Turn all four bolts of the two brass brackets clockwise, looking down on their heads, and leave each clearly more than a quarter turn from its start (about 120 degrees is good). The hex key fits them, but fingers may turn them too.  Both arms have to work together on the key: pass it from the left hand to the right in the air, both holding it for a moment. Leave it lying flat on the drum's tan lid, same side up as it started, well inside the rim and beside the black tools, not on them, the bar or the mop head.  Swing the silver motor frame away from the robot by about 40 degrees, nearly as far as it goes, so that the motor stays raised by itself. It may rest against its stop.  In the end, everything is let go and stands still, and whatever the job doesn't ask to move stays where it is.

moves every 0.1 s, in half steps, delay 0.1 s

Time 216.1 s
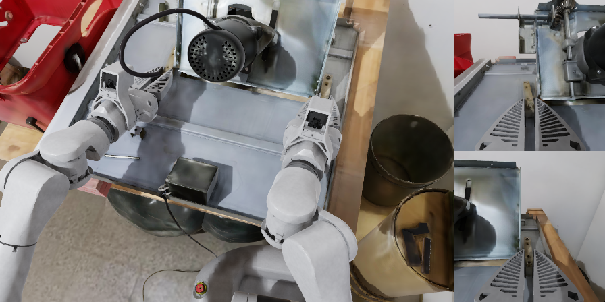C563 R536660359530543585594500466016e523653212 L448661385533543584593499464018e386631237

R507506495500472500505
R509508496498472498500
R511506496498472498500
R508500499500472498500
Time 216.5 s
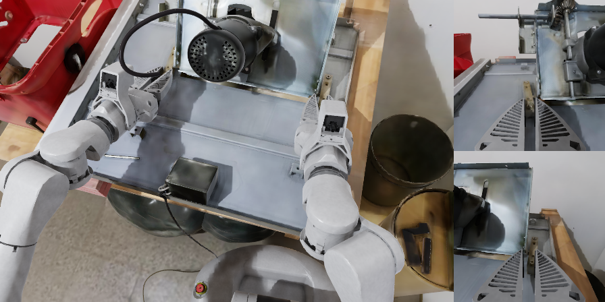C563 R534661359512543589599501486021e533657212 L448661385533543584593499464018e386631237

R510498500502472498500
R510500500502472498500e599508509
R512500500499474496500
R516494501501474496500
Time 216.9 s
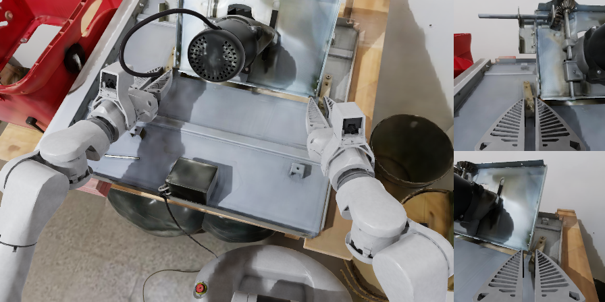C563 R533661358492543590600502508021e550659212 L448661385533543584593499464018e386631237

R513496502502472498500
R515496503502474500500
R515494503502474500500
R513494502502472498500e595468507
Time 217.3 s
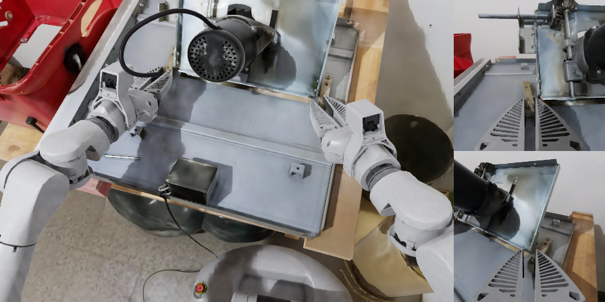C563 R533662358474543587596502528021e567657213 L448661385533543584593499464018e386631237

R515494503502472498500e591464508
R515496503502474498500
R511496504502474498500
R507494503500472498500
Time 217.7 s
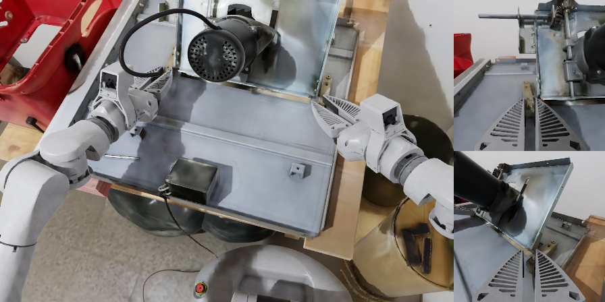C563 R533662358457542580588502547021e582651215 L448661385533543584593499464018e386631237

R509492505502472500500
R509492505502472500500
R511494504502474498500
R511492504502474498500
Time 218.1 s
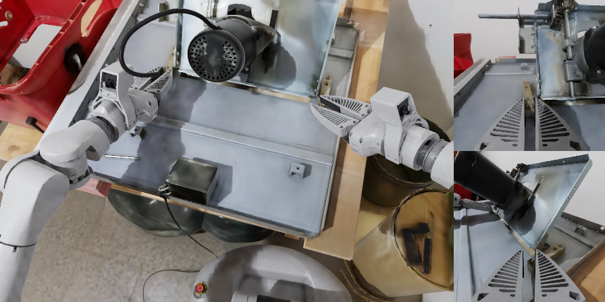C563 R532662357441542568576502565022e590644218 L448661385533543584593499464018e386631237

R511492506502484500500
R511492506
R505494503
R502496502
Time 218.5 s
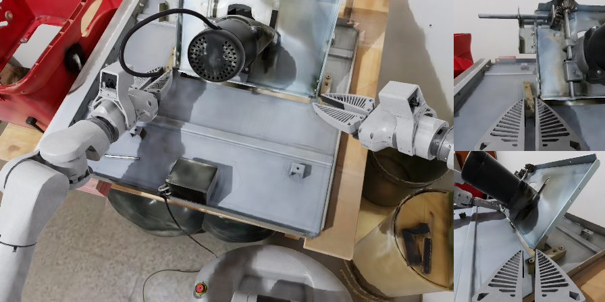C563 R534662357435542563570501572022e593641222 L448661385533543584593499464018e386631237

R502496502
R502496502
R502496502
R502496502
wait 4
R500500500500500500495
R502502500500500500495
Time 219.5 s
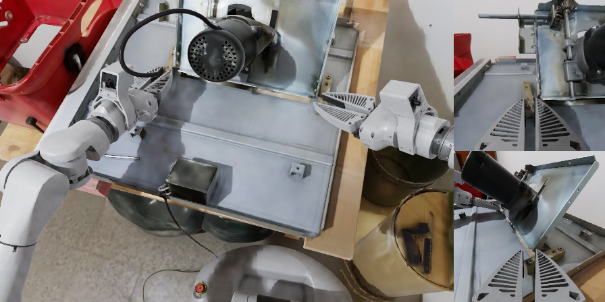C563 R534661358435542563570501572021e593640222 L448661385533543584593499464018e386631237

R502502500500500500494
hold
hold
hold
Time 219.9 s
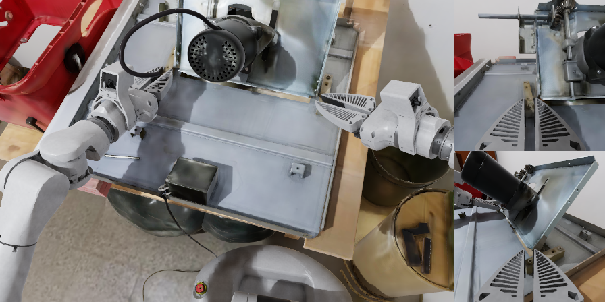C563 R534661358435542563570501572015e593640222 L448661385533543584593499464018e386631237

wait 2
R500504500
R502504500
R500504500
R500504500
R500504498
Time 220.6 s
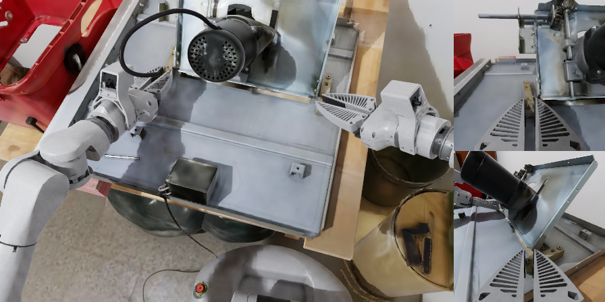C563 R535662358435542563570501572015e593640222 L448661385533543584593499464018e386631237

R498504498
R498504498
R498504500
R498506500
R498504498
R500500500
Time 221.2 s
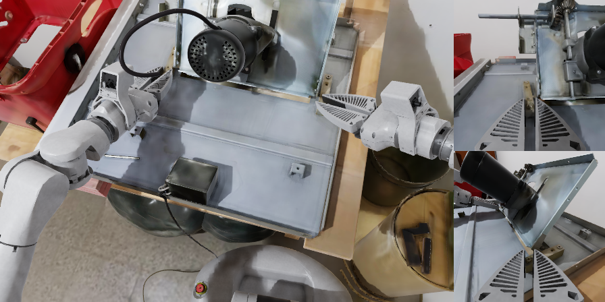C563 R535662358435542563570501572015e593640222 L448661385533543584593499464018e386631237

hold
hold
R500498500
R498498502
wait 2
R498498500
hold
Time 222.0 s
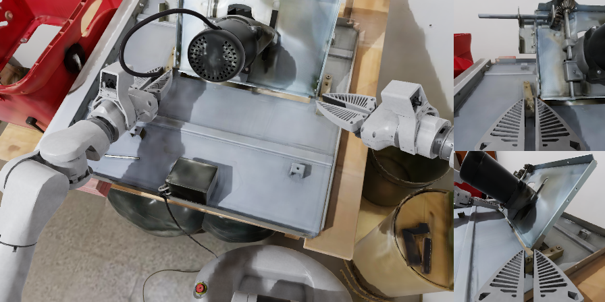C563 R535662358435542563570501572015e593640222 L448661385533543584593499464018e386631237

R498500500
R500502498
R500502498500500500495
R500502498500500500495
R500502498500500500494
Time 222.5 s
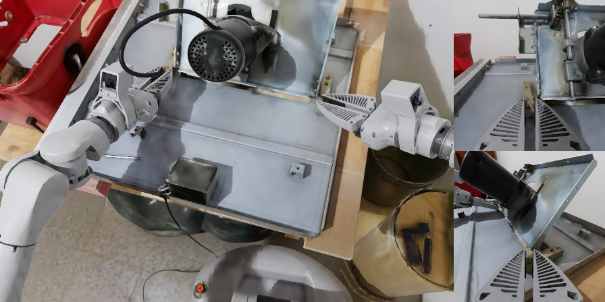C563 R535662358435542563570501572013e593640222 L448661385533543584593499464018e386631237

R500502500500500500495
R502502500500502500495
R502502502500502500495
R504504501
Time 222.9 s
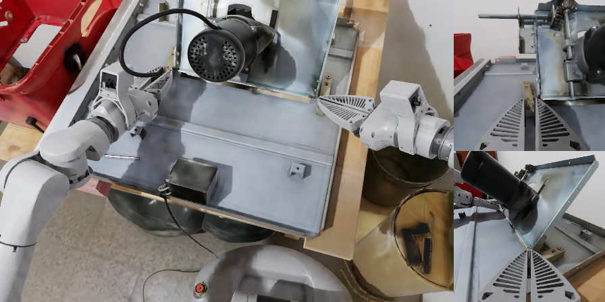C563 R534662358434542563569501572001e593640222 L448661385533543584593499464018e386631237

R504504499
R504504499
R504504499
R504504499500500500506
R504504499
R504504501
R504504501500502500517
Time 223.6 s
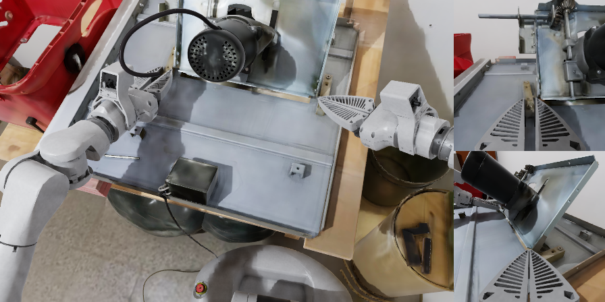C563 R534662358434541563569501572000e593641222 L448661385533543584593499464018e386631237

R504504499500502500517
R502504498498500500513
hold
hold
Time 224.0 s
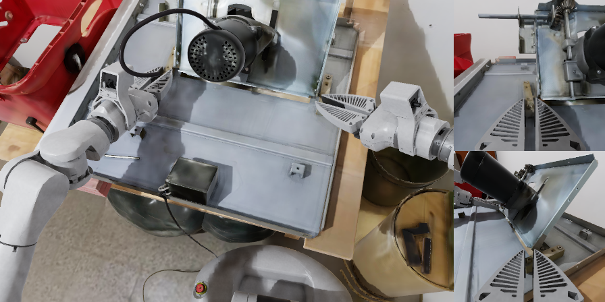C563 R534662358434541563570501572015e593641222 L448661385533543584593499464018e386631237

hold
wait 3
R500496502
R498492502
R498484500
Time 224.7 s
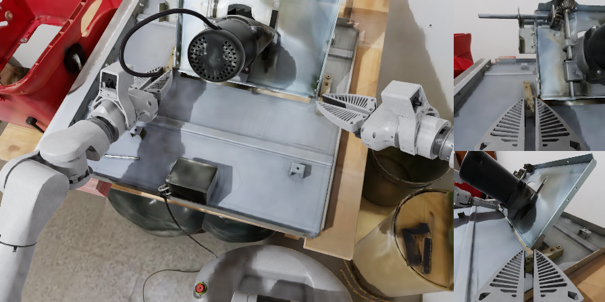C563 R535662358435542563570501572015e593640222 L448661385533543584593499464018e386631237

R498478498
R502482498502500498507
R508488499502502498507
R506492501502502500505
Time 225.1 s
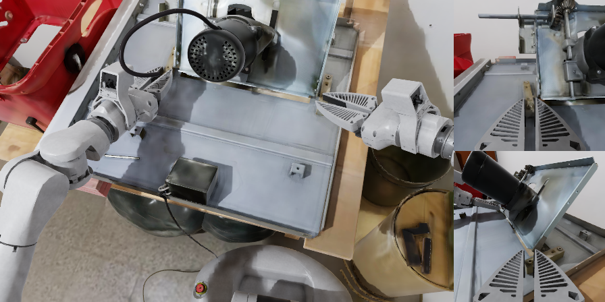C563 R535660358435543563570501572019e593640223 L448661385533543584593499464018e386631237

R502496500
hold
R500494500
R502494502
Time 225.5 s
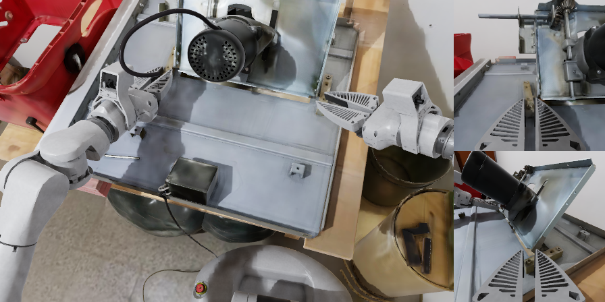C563 R535660357435543563570501571021e594640222 L448661385533543584593499464018e386631237

R502496502
R502496500
R502494500
R500494500
R500496502
R500496502
R500496500
R500496500
R500496500
R500496500
R500496500
R500496502
R500496502
R500496502
R500496502
R500496502
R500496502
hold
R498502502500500500495
R496506503500500500495
R496508503500500500495
R496508501
R496508499
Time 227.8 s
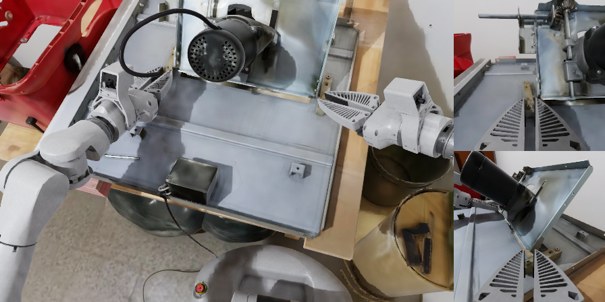C563 R536660358435542564570501571016e593640222 L448661385533543584593499464018e386631237

R496506499
R496506499
R498504498
R498504498
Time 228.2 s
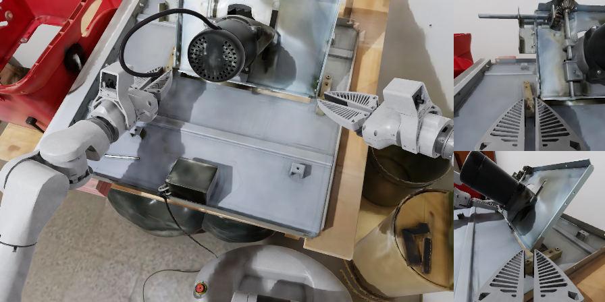C563 R535660358435542564570500571016e593640222 L448661385533543584593499464018e386631237

R498504498
R498504498
R498504498
R498504498
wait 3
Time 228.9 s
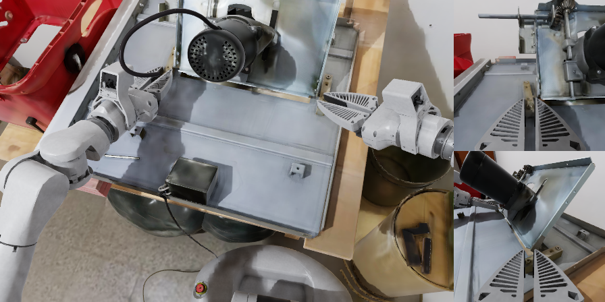C563 R535661358435542564570501571016e593640222 L448661385533543584593499464018e386631237

R498500500
R498502500
R498502500
R500504500
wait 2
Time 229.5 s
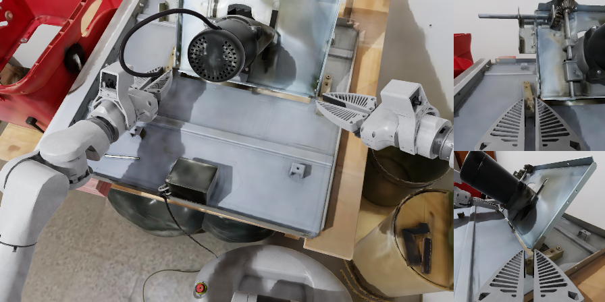C563 R535661358435542563570500571016e593640222 L448661385533543584593499464018e386631237

R502504500
R502504500
R500504500
R500504500
R500504500
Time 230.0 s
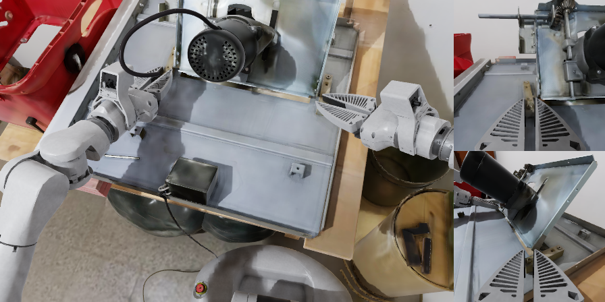C563 R535662358435542563570500571016e593640222 L448661385533543584593499464018e386631237

R502504500
R502504502
R502504502
R500500500
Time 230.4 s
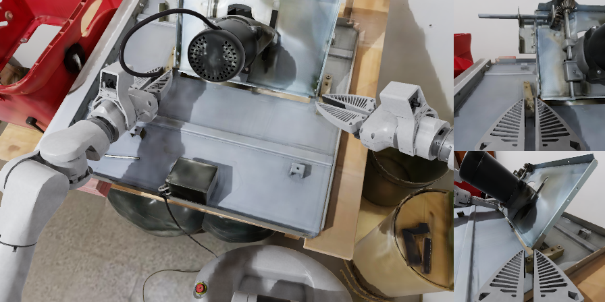C563 R535662358435542564570500571016e593641222 L448661385533543584593499464018e386631237

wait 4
R500498502
R502502500
R502504500
R502504500500500500495
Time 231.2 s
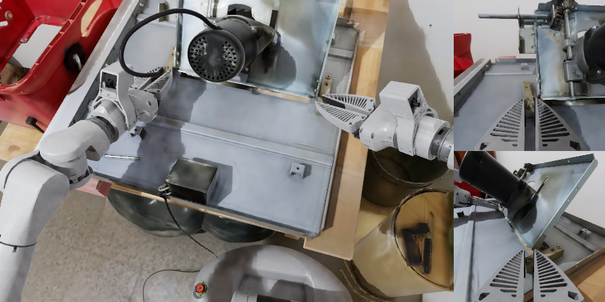C563 R535662358435542564570500571016e593641222 L448661385533543584593499464018e386631237

R502504500500500500495
R502504498500500500494
R502504498500500500495
R502504498500500500495
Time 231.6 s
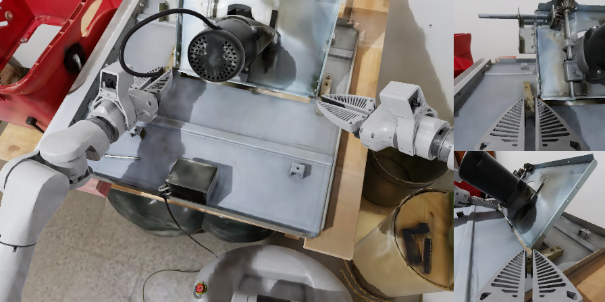C563 R535662358435542564570500571010e593641222 L448661385533543584593499464018e386631237

R502504500500500500495
R502504500500502500495
R504504499500502500495
R504504499500500500495
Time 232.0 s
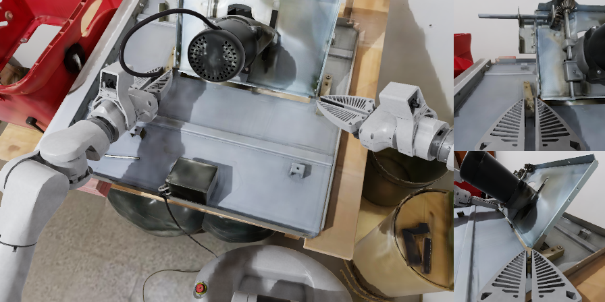C563 R534662358435542564570500571007e593641221 L448661385533543584593499464018e386631237

R504504499498500500506
R504504499
R504504499
R504504499498502500500
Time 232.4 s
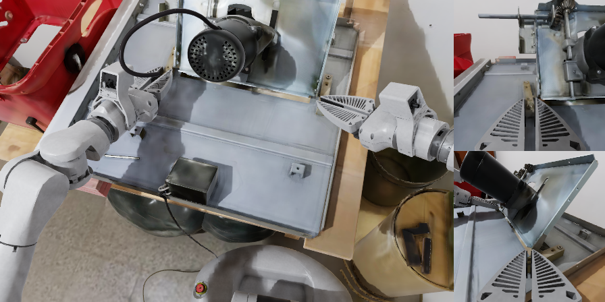C563 R534662358435542564570500571007e593641221 L448661385533543584593499464018e386631237

R502504500498504500500
R502504500500508500500
R504504499500510500500
R504504499498510500500
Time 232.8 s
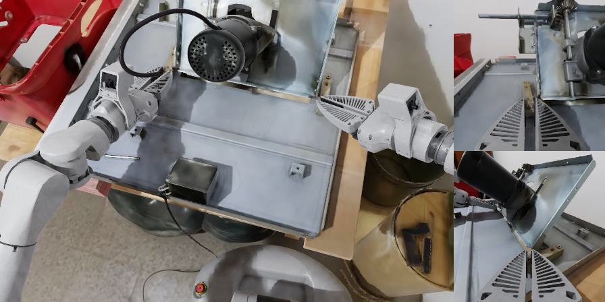C563 R534662358438542566573500569007e592642220 L448661385533543584593499464018e386631237

R502504500498512500500
R502504500498514500500
R504504499500514500500
R504504499500514500500
